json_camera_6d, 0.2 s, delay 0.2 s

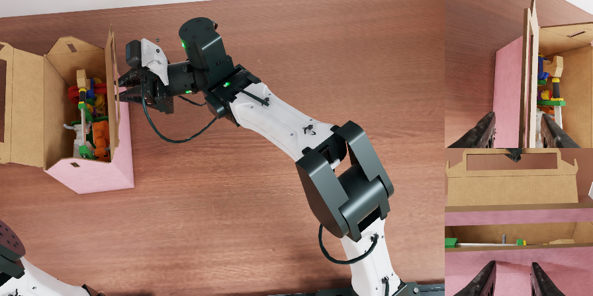R -183 -106 759, -97 15 17, -8 -93 36, 25. L -411 -95 718, 34 -28 90, 86 -29 -42, 30. Camera 909, -1 -33 -94
{"right": {"position": [-0.183, -0.106, 0.759], "rotation": [-0.208, -0.336, -0.919, -0.080, -0.930, 0.358], "gripper": 0.025}, "left": {"position": [-0.411, -0.095, 0.718], "rotation": [-0.378, -0.915, -0.140, 0.860, -0.291, -0.419], "gripper": 0.030}}

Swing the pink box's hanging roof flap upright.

{"right": {"position": [-0.199, -0.109, 0.760], "rotation": [-0.209, -0.347, -0.914, -0.054, -0.929, 0.365], "gripper": 0.024}, "left": {"position": [-0.408, -0.095, 0.714], "rotation": [-0.375, -0.916, -0.144, 0.863, -0.288, -0.415], "gripper": 0.030}}
